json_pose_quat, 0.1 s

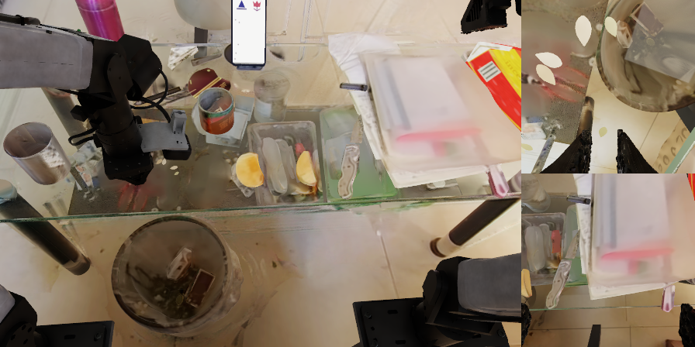R 275 -331 307, 48 -3 -88, -3 -100 1, 94. L 270 158 19, -1 -1 -100, -97 -24 1, 19. Camera -82 0 558, 54 -8 -84, -8 -100 5
{"right": {"position": [0.275, -0.331, 0.307], "rotation": [0.010, 0.969, -0.015, 0.247], "gripper": 0.094}, "left": {"position": [0.270, 0.158, 0.019], "rotation": [0.005, 0.789, -0.615, -0.002], "gripper": 0.019}}

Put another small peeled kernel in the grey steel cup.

{"left": {"position": [0.272, 0.161, 0.010], "rotation": [0.001, 0.786, -0.618, -0.002]}}
